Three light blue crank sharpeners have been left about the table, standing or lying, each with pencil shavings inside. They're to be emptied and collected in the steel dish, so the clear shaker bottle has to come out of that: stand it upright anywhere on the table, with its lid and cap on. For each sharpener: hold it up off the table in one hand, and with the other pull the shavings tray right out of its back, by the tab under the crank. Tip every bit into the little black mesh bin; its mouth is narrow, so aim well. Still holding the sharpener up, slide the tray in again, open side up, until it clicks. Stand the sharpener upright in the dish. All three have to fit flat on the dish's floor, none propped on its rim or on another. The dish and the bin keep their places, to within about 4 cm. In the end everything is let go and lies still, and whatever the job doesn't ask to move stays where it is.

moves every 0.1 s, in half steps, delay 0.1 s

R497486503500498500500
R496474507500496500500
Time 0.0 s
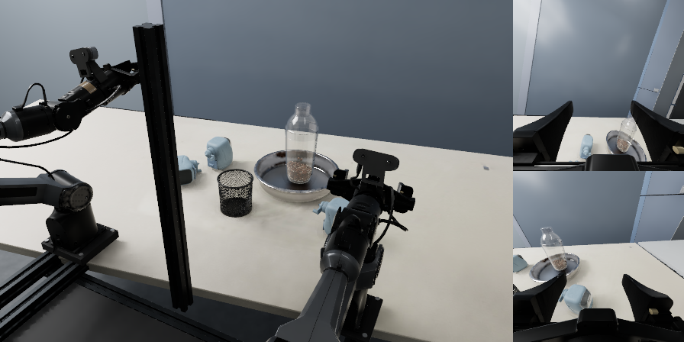C530 R560617442531520593593510466100 L434570496553472580576474441100

R486470523493488502500
R477470539489480503500
R463484566480470502500
R453496584479464500500
R441510601481460494500
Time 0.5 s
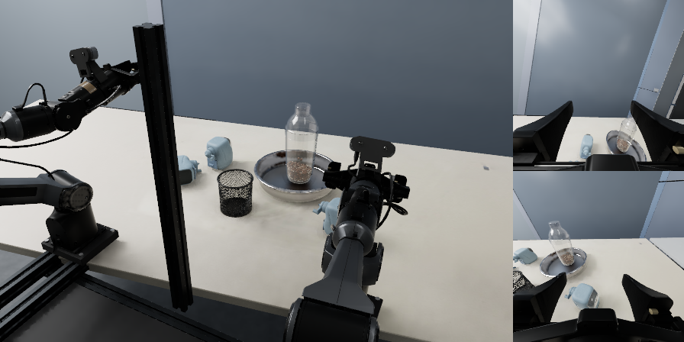C530 R555617449519532593597511476100 L434570496553472580576474441100

R434518611484458491500
R431524621491460489500
R428524628497462489500
R435522628506466489500
R441520628509472490500
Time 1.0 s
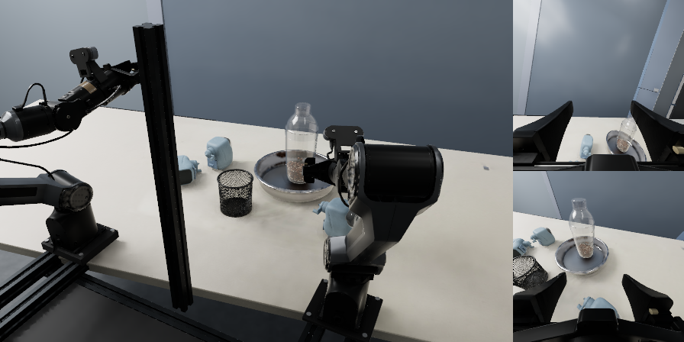C530 R541627470495546588600505503100 L434570496553472580576474441100

R458516615512482495500
R472512602511490497500
R484504577511496499500
R490500558509498499500
R497494537507500498500
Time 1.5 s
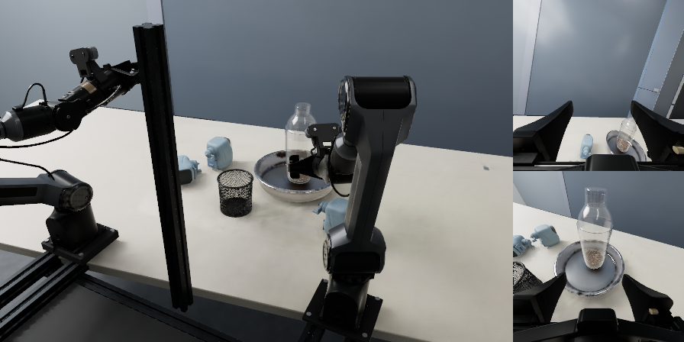C530 R534634488487546588599502514100 L434570496553472580576474441100

R499490523507500498500
R500488515
R500486513
R500488513
R500488513
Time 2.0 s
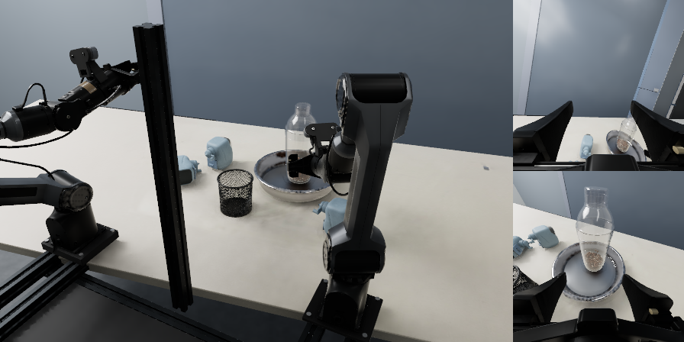C530 R534634491487545588599502514100 L434570496553472580576474441100

R501490511
R500492506
R499496504
hold
hold
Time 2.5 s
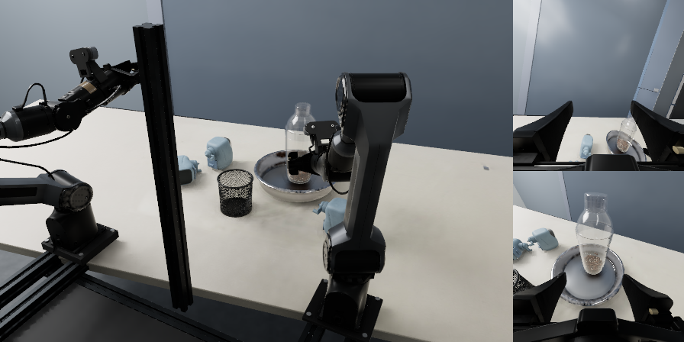C530 R534633492487543589599501514100 L434570496553472580576474441100

hold
hold
R497500510
R493498521
R487498542
R482500557
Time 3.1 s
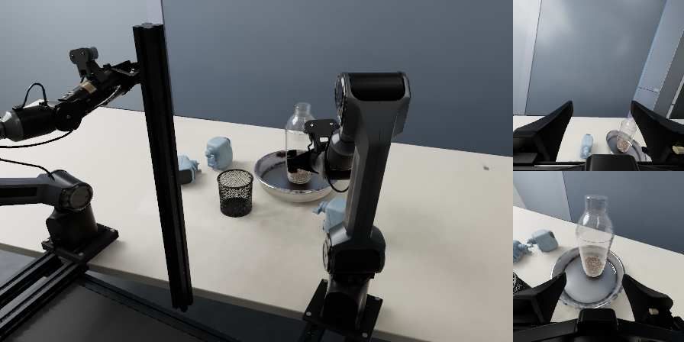C530 R533632495487542590599501514100 L434570496553472580576474441100

R482516572
R484530579
R487538576
R489536570
R490530558
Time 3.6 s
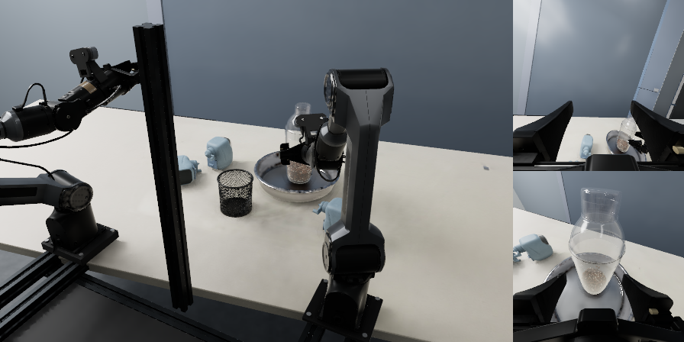C530 R530636510487543589599501514100 L434570496553472580576474441100

R491524548
R494516534
R496510526
R498504514
R500500506
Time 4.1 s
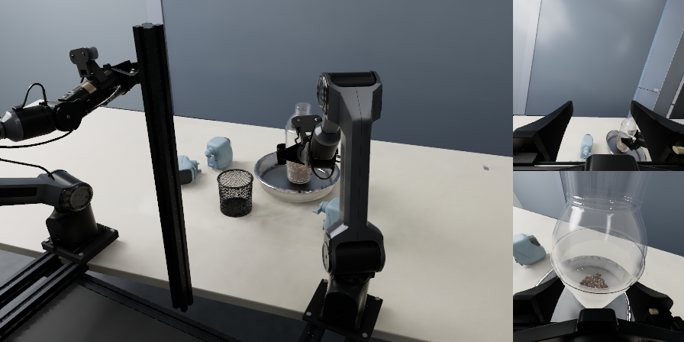C530 R528641519487543589599501514100 L434570496553472580576474441100

hold
hold
hold
R500500500497500501460
R500498500497500501460
R501500498497500501460
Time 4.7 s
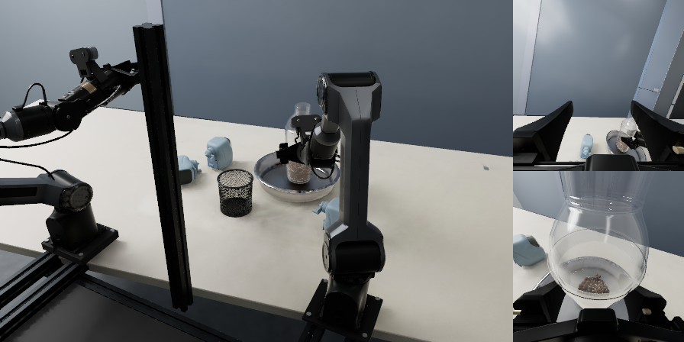C530 R528641519487543589599501514086 L434570496553472580576474441100

R501500498497500501460
R501500498500500500460
R499500497500500500460
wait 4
R501492498
R501482498
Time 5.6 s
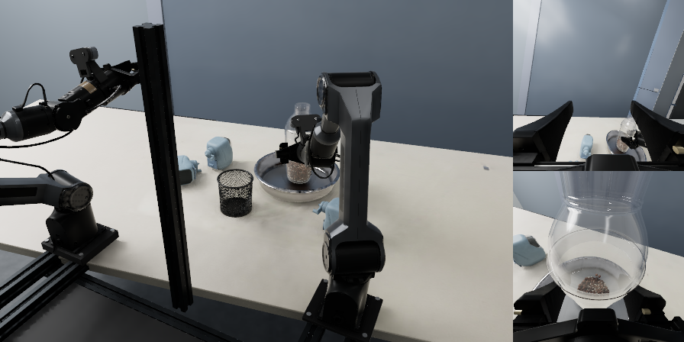C530 R528641519487544589599501514085 L434570496553472580576474441100

R501458498
R500436500
R500418506
R500404513508500500490
R501420517512500502490
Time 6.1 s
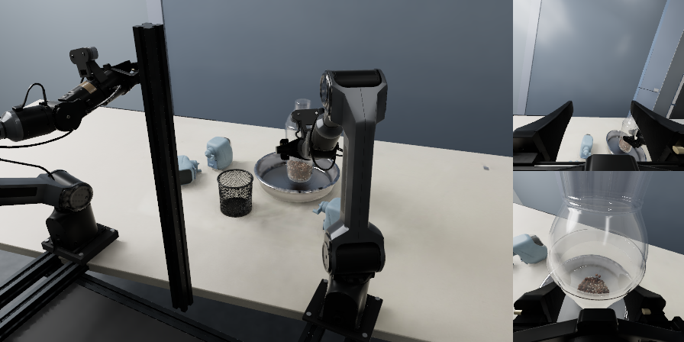C530 R528638517487549586599502514085 L434570496553472580576474441100

R501440517513500500490
R502460515513502500490
R500466513511502499490
R502464515513502500490
R500464515512500502490
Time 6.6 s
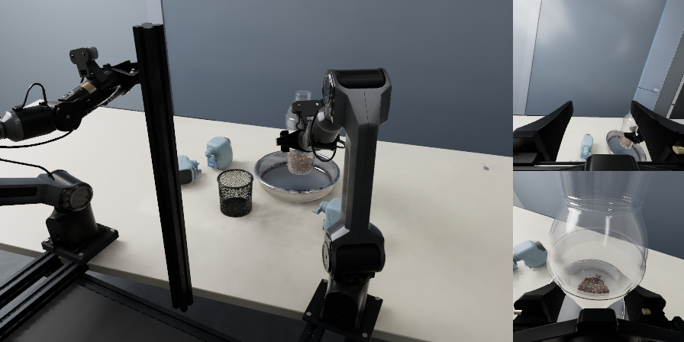C530 R528632517487549586599502514085 L434570496553472580576474441100

R500466515510500501490
R500472513510500501490
R500480508506500500490
R501492503
hold
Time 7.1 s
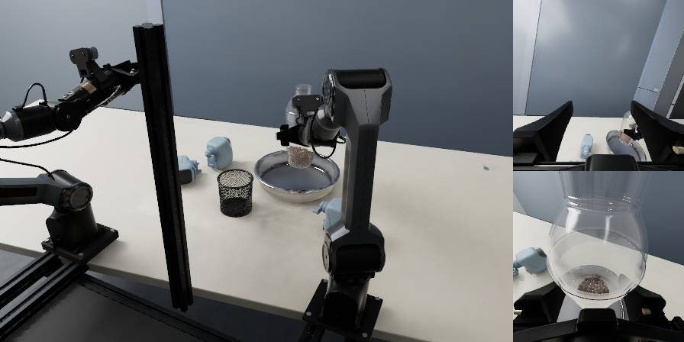C530 R528628519487545588599502513085 L434570496553472580576474441100

hold
hold
R508496500
R518488502500504500490
R541486502501508498490
R564486503499512497490
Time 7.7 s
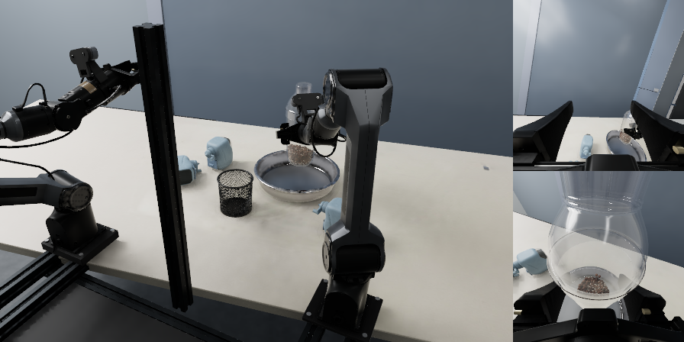C530 R528627519487544589599501514085 L434570496553472580576474441100

R594492502497518497490
R613498502495522496490
R630502499495526496490
R639504498495528496490
R638510493497528497490
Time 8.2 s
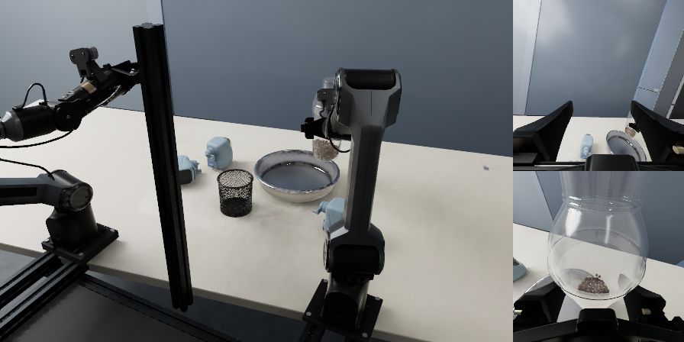C530 R549624521501544590600500499085 L434570496553472580576474441100

R633516491496526499490
R623526488496526501490
R614532490496524501490
R602538490497522503490
R593540491499522504490
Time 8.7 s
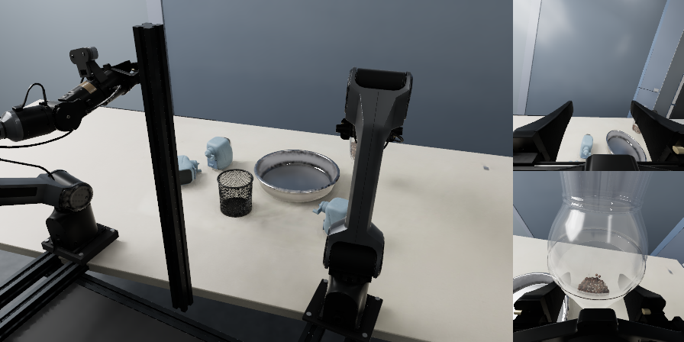C530 R573625519517544588598499482085 L434570496553472580576474441100

R573548494501518504490
R560554496501514503490
R539558497501510503490
R522560496501506503490
R509558497
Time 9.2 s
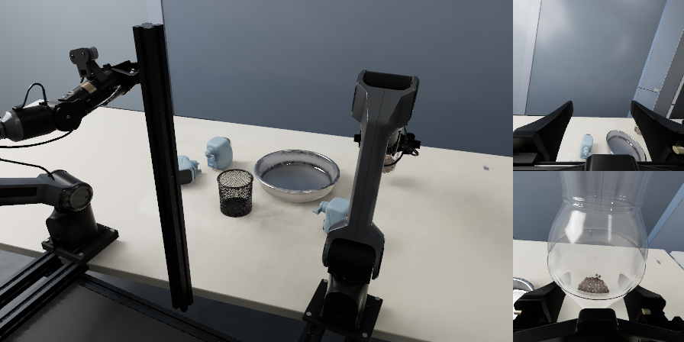C530 R588633518526544586596500471085 L434570496553472580576474441100

R502556494
R500548492
R501542490
R501532490
R501526490
